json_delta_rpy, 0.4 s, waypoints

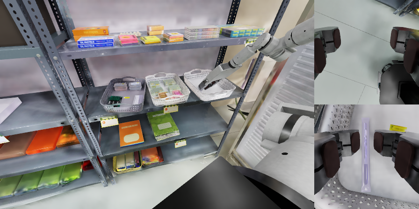R 576 -754 39, 57 -6 -82, -15 -99 -2, 36. L 450 435 -68, 28 -2 -96, 1 -100 3, 102. Base. Head -33 38. Camera 46 -33 545, 67 -42 -61, -54 -84 -1

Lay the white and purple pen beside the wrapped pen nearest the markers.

{"right": {"position": {"x": -0.7, "y": 1.6, "z": -5.3}, "rotation": {"roll": 0.2, "pitch": 0.4, "yaw": 0.5}, "grip": 0.34}, "left": {"position": {"x": 0.1, "y": 0.1, "z": 0.0}}}
